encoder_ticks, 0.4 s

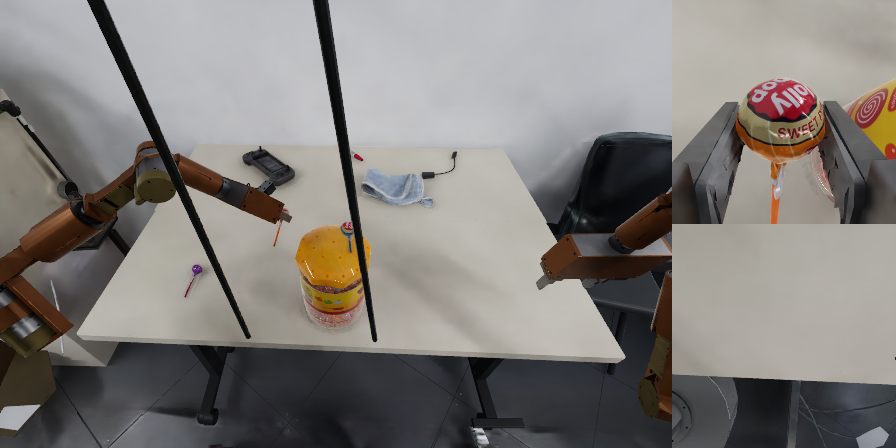R joints 127 -74 -66 -116 23 141 4, 489 -456 148, 19 0 -98, 2 -100 0, 84. L joints 32 74 -51 -98 -52 74 -30, 640 119 190, 31 -59 -75, -66 -70 28, 24. Base. Camera 121 0 679, 71 0 -71, 0 -100 0
3492,1210,1300,729,2307,3652,2093,84,2410,2887,1467,937,1452,2887,1708,24,0,0,2048

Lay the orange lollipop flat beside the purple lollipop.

3492,1210,1300,729,2307,3651,2093,84,2375,2910,1515,1152,1405,3128,1516,17,0,0,2048
